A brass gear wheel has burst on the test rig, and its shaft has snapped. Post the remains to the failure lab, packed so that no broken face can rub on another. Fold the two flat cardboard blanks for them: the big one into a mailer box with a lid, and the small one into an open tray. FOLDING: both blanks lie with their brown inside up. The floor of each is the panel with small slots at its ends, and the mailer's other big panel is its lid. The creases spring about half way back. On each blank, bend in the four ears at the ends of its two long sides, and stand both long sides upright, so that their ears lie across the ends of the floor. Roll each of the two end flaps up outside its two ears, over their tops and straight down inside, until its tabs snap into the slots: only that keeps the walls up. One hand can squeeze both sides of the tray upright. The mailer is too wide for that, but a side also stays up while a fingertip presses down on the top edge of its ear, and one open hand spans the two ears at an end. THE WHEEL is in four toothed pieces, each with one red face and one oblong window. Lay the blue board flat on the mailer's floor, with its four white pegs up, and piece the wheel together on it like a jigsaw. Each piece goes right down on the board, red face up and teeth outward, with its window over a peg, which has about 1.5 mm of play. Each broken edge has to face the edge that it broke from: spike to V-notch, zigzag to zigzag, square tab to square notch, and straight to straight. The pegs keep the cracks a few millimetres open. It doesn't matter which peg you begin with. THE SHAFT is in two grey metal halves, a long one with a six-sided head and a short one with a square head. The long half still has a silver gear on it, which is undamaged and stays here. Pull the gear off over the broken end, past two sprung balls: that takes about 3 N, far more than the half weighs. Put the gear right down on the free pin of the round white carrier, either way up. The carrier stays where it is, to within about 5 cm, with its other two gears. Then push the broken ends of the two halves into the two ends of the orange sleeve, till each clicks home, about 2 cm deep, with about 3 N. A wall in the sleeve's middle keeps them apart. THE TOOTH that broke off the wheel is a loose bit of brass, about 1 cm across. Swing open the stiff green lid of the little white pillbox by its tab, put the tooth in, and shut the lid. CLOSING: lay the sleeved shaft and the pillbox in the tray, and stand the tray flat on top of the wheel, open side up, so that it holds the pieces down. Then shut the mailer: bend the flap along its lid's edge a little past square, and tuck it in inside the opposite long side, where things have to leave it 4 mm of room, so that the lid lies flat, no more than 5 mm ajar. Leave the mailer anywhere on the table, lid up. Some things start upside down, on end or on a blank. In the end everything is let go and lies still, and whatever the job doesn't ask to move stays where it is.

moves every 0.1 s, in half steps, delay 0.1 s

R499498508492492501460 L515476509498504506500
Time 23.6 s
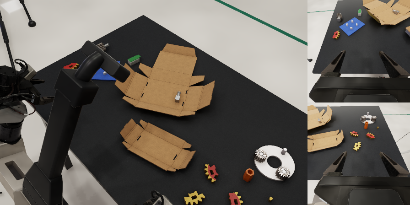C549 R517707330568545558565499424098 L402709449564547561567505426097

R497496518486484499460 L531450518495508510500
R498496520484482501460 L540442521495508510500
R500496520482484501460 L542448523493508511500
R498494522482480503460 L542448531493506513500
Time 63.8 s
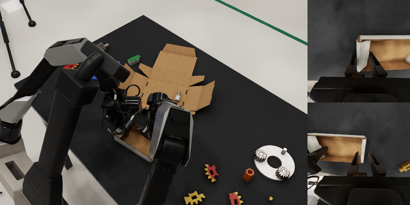C549 R505732397505599513583503444030 L472740419514599506581492441030

R496522498
R498520500
R500518500
R500518498498500498500
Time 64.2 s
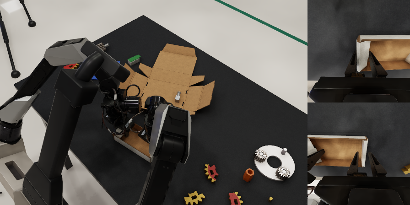C549 R504736397507599512582502442030 L472740419514599506581492441030

R500518498
R500514498
R502508498
hold
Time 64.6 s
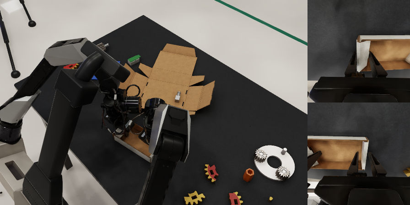C549 R504738397507599512582501442030 L472740419514599506581492441030

hold
hold
R498502500498502494471 L500500500500500500517
R498502500498502494471 L500500500500500500517
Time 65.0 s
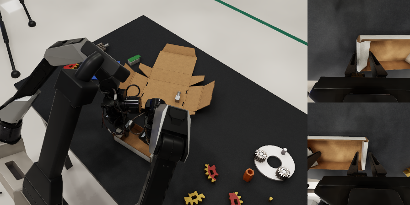C549 R505739396508599511581500442023 L472740419514599506581492441033

R494502500498500500485 L500500500500500500510
R498500500500500502493
R498502500500500500493
R496500500500500500493
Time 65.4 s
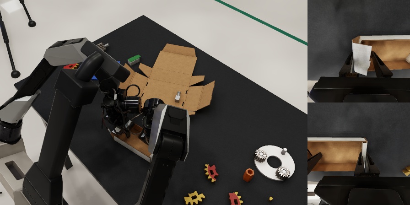C549 R505739396510599510581498442009 L472740419514599506581492441046

L500488502493502486500
L500474502484502475500
L498468502480502469500
L498468506482504469500
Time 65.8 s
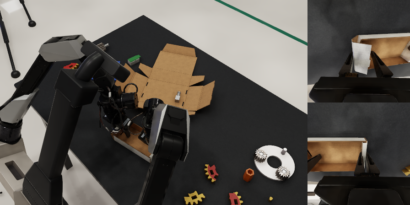C549 R505739396510599510581497442009 L472738418524597498578480441047

L496474506482504469500
L496476506482502469500
L494480506482502471500
L496486506482504471500
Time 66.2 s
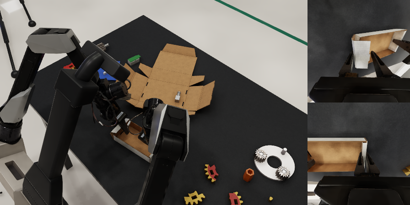C549 R504739396510599510581497442009 L472734418542589484570456443047

L496488506482504469500
L496490506482502469500
L494490506482502469500
L494492506482504471500
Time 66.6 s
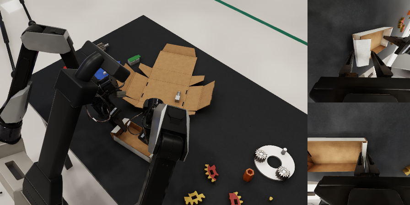C549 R504739396510599510581497442009 L471733418558576471558436449047

L496496506489502483500
L498500504498500494500
hold
hold
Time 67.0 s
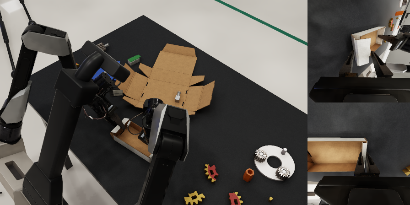C549 R504739396510599510581497442009 L470732419565567465550427453047

L502496500495502490500
L502496498491504483500
L502496498487504481500
L502498496487504481500
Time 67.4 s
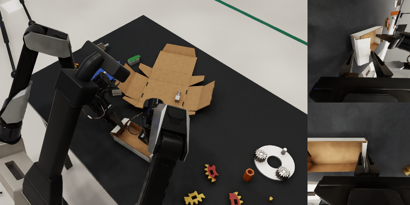C549 R505739396511599510581497442009 L470732419569561461544422456047

L502500498493502488500
hold
hold
hold
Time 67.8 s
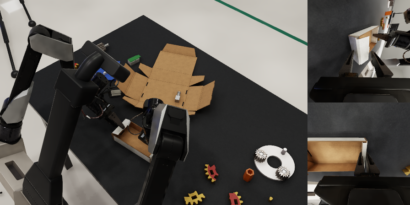C549 R505739396511599510581497442009 L470731419572555458539417459047

hold
L500498498507498512477
L500498500516496525477
L504490498520496529487
L510484495520496527500
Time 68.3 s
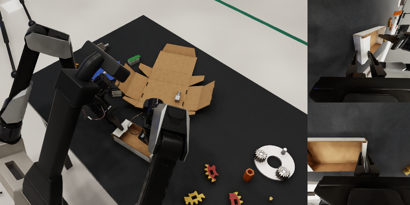C549 R504739396511599510581497442009 L469734419565567465550427454026

L510488495520496527500
L510492495520496527500
L510496495520496527500
L510502495520496527500
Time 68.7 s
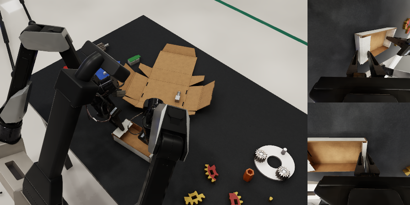C549 R504739396510599510581498442009 L470733419552582476564444447025

L510506495522496528500
L508510495522496530500
L506514496518498527500
L506518496516498521500
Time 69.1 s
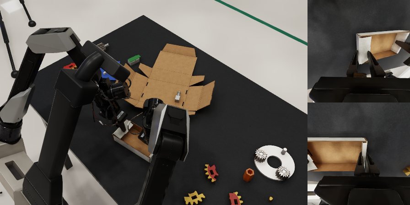C549 R504739396510599510581498442009 L471734419533594493576469442024

L502522498514498521500
L500518498509500515500
L500512498505500508500
L498506498
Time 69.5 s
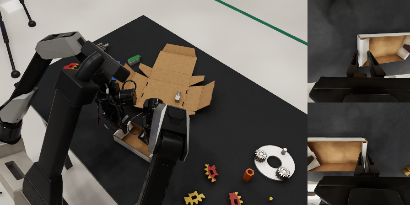C549 R504739396510599510581497442009 L471736419523597500579481441024

L498504498
L498504498
L498504498
hold
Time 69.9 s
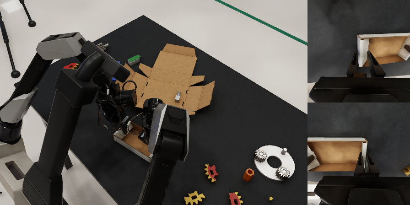C549 R504739396510599510581497442009 L471736419522597501579482442024

hold
hold
hold
R500500500505500510523 L496504504505500508477
R500502500511500517522 L494510506509498513477
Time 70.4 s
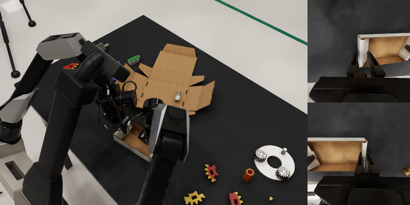C549 R504739396509599511581499442011 L471737419521598502579484441018

R504474500509498513516 L502506502507498508489
R506452498502496506500 L504506500502498502492
R506446502500494502500 L504504500500498500492
R504454504502494502500 L504504500500500500493
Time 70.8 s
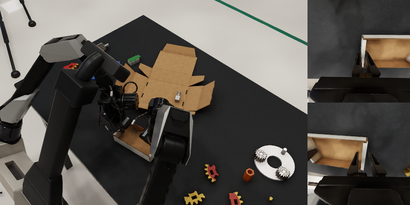C549 R504736396501599513582507443030 L470737420516599505580490441009

R504466504 L504504500
R506474500500490504500 L502504502
R508476499501484508500 L500504500
R512478499499486508500
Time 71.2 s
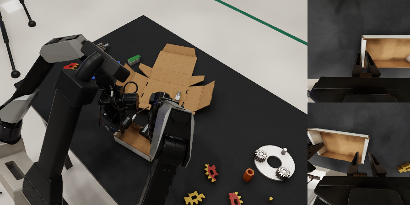C549 R503729396496599512586509450030 L470737419516599505581490442009

R512482499500490504500
R508484499500486506500
R508484495497482508500
R512484497497482508500
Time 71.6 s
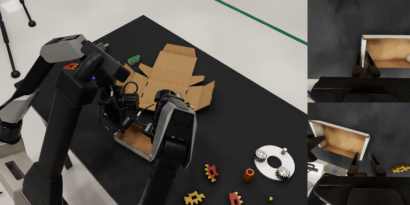C549 R504727395490599511590513459030 L471737419516599505581490442009

R508490499498490506500
R506498502
hold
hold
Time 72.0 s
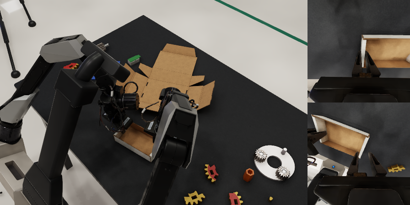C549 R505724395485598509592517466030 L471737419516599505581490442009

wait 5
L477496518
L455490538
L441486547
L434484553504500506493
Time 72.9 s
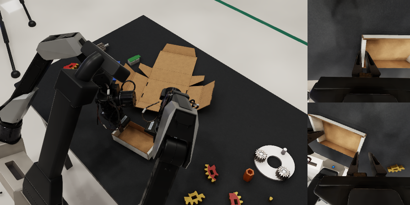C549 R506724395485599509592517466030 L469737421518598504580487441009

L434482553
L436482553
L436480553
L438478553502498500493
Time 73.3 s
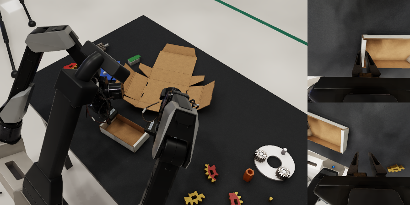C549 R506724395485599509592517466030 L455737431514599505580492440009

L438480553
L440480551
L438480551
L438480551504498500493
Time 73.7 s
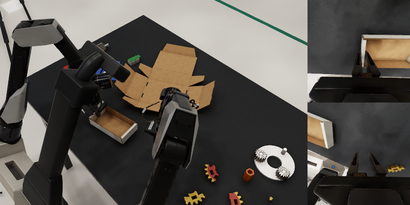C549 R506724395485599509592517466030 L445736439513599505580493440009

L438480551
L438482549
L438482549
L438482549504496500493
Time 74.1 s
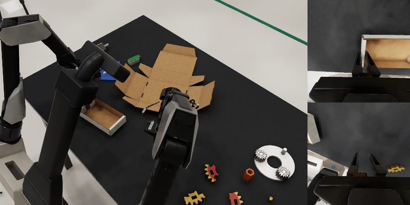C549 R506724395485599509592517466030 L432735449512599505579494439009

L436482549
L437484547
L437484547506496500493
L436486549506498502493
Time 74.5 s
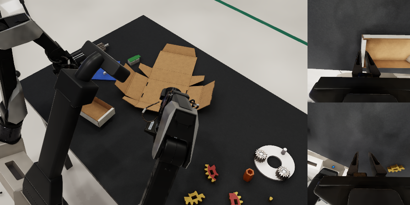C549 R506724395485599509592517466030 L421733457512599505579494439009

L437486545
L435488545504494502493
L435488543502496504493
L437490541502496504493
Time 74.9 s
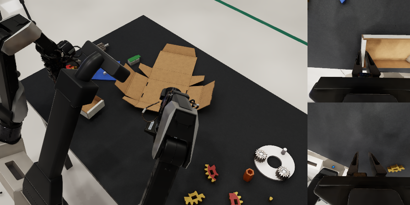C549 R506724395485599509592517466030 L409732467512599507578495438009

L462492525502494502493
L469500518502494504493
L473506516
L471510518
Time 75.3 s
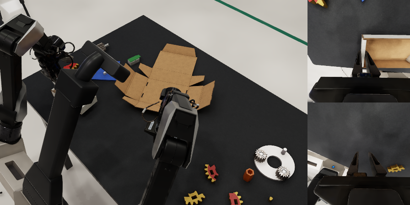C549 R506724395485599509592517466030 L402732472511599508579496439009

L475508514
L479506508
L482504505
L490506501
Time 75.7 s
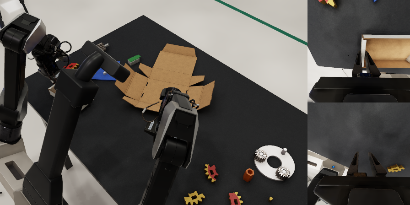C549 R506724395485599509592517466030 L398734476511599508580497440009

L496510496
L500506494
L499506492
L500508494
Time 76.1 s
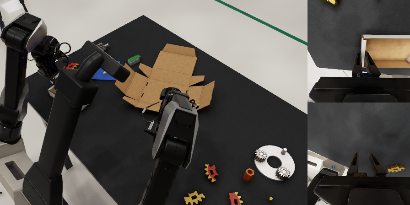C549 R506724395485599509592517466030 L397736476511599508580496440009

L498506494
L498500494
L500496494
L500494496
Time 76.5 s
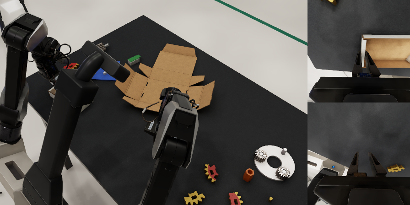C549 R506724395485599509592517466030 L397737476511599508580496440009

L500494496
L500494496
L500496496
hold
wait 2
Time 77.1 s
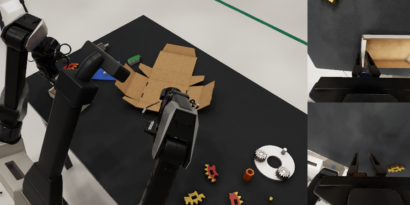C549 R506724395485599509592517466030 L397737476510599508580497440009

hold
R509488517510512505538 L500500500500502502536
R521476537519522513538 L500500500500502502536
R530466548523528514524 L500500500500500500526
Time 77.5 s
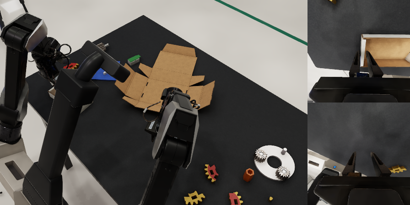C549 R506724397482598512590521463053 L397737475510599508580497440027

R532462550525528514505 L500500502500500500507
R528464548525528516500
R530466548523528516500
R530466548521526518500 L500482500
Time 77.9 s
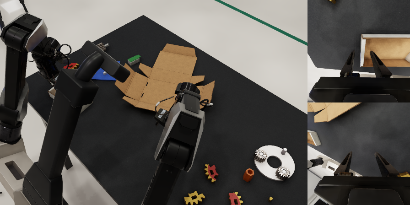C549 R511718406475592532578538450067 L397737475510599508580497440043

R530466548522524520500 L500466502
R527470544519522519500 L501442508
R527474542517522519500 L501426508
R518484531513514513500 L503442508506500498500
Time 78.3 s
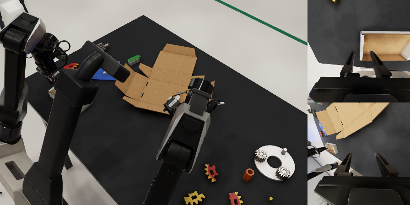C549 R517710416470582549562556445067 L396730474509599506580496440043

R516486525511512511500 L519474535512502493500
R514484527511512515500 L532498556513504489500
R518482531511514517500 L539506567513506487500
R514490521507510510500 L523508540505504492500
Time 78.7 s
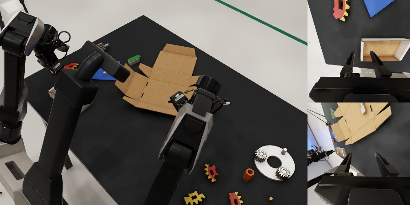C549 R520707421467574559551567445067 L400724482514598513579497438043

R505500508 L523508540505504492500
L532508556511504489500
L539510569513506487500
L523510540505504492500
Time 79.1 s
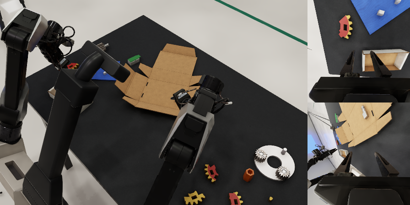C549 R521706423467572561548569445067 L406725492522596520576496436043

L521510541505504492500
L532510554511504489500
L539510569515504487500
L523510540506504494500
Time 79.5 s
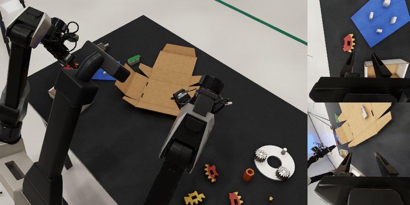C549 R521706423467572561547569445067 L412726502529592526574496433043

L521510541506504494500
L532510554511504489500
L539512567513506487500
L539514565511506487500
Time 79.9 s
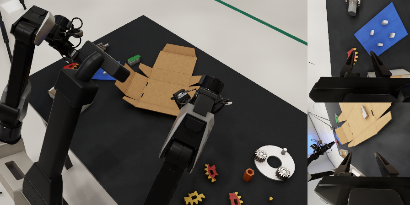C549 R521706423467572561547569445067 L417727512536588532572496431043

L537514567513504489500
L535514562513504489500
L523514540508504493500
L519514533504502496500
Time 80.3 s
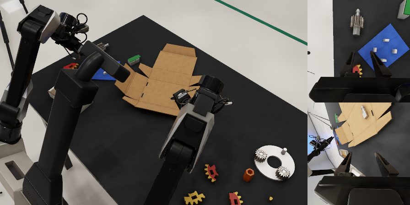C549 R521706423467572561547569445067 L424728524543581539570498428043

L519508533506502494500
L518506531508502493500
L514508525504502496500
L514508521504502496500
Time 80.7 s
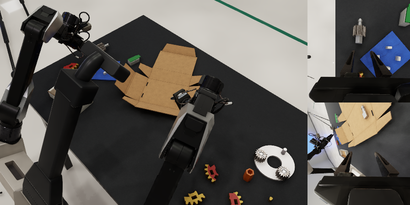C549 R521706423467572561547569445067 L427729530547578542569498427043

L511506517
L511506513502502498500
L511504513
L509504515504502496500
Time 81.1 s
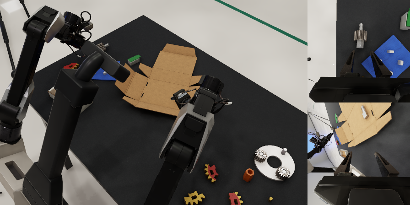C549 R521706423467572561547569445067 L429730533548576543568499427043

L509504515
L505506508
L502504504
hold
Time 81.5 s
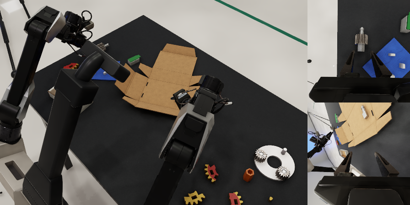C549 R521706423467572561547569445067 L430730535550575544567499426043

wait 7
L504512506
L507522510500504502500
L505526512
L501518508
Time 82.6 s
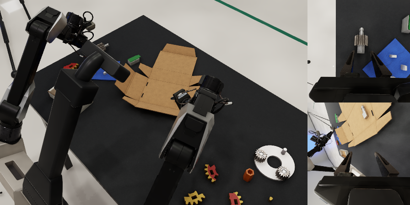C549 R521706423467572561547569445067 L431732536550575543567498425043

L503514508
L505512508
L507514508
L505514508
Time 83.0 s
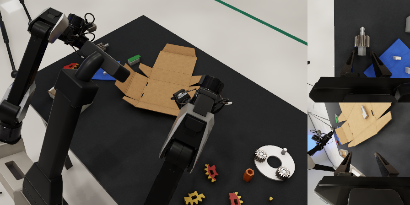C549 R521706423467572561547569445067 L432735537550575543566498425043

L505514508
L505512508
L502506504
hold
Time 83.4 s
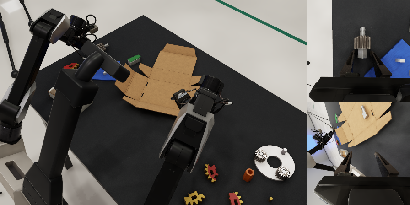C549 R521706423467572561547569445067 L433738538550575542566498425043

hold
hold
hold
L498498502502500500460
L498498502502500500460
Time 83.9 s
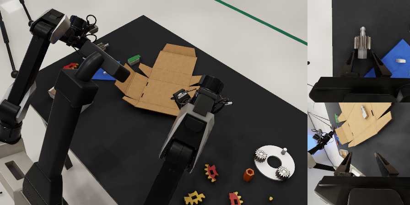C549 R521706423467572561547569445067 L433738539550575543566499425036

L498500500500500500472
L500502498500500500479
L500502498500500500479
L498500500500500500479
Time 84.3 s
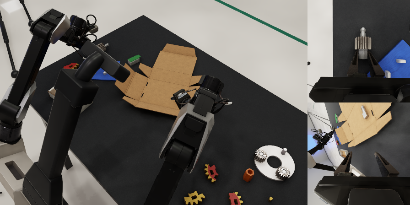C549 R521706423467572561547569445067 L433737539550575543566499425022

hold
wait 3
L514466479500508496490
L531432460501514492490
L549412438503518488490
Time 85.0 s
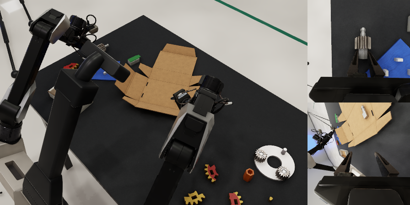C549 R521706423467572561547569445067 L434736536552576540565496424022

L567402431509520485490
L572406422509520485490
L570412418509518485490
L561426429509516485490
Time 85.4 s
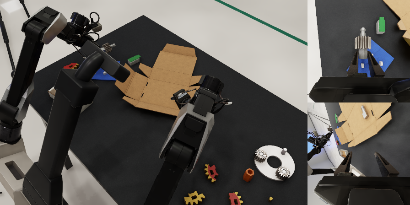C549 R521706423467572561547569445067 L443725524560572535556493418022

L555438438509514487490
L550450444507512489490
L533462463505508492490
L535470463507508489490
